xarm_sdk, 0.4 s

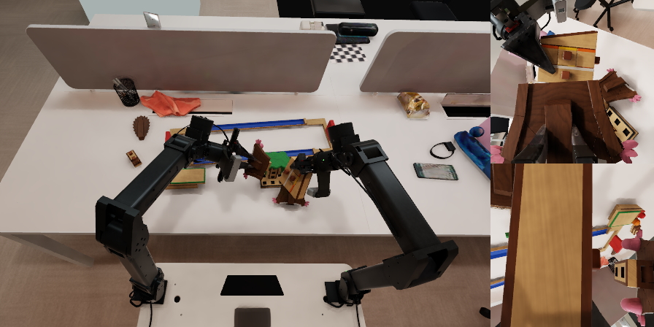R 330 -136 226, 31 56 -77, -32 82 47, 31. L 334 8 246, -4 -94 -35, -55 31 -78, 22. Camera -93 41 915, 53 -2 -85, 0 -100 2
right.set_servo_cartesian([329.9, -136.2, 226.3, 148.5, 25.4, -173.7])
right.set_gripper_position(303)
left.set_servo_cartesian([334.1, 7.5, 245.6, -114.0, -31.5, -169.3])
left.set_gripper_position(213)

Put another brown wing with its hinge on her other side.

right.set_servo_cartesian([329.9, -136.1, 226.3, 148.6, 25.3, -173.7])
right.set_gripper_position(0)
left.set_servo_cartesian([304.7, -14.7, 251.6, -109.4, -27.7, -178.6])
left.set_gripper_position(0)
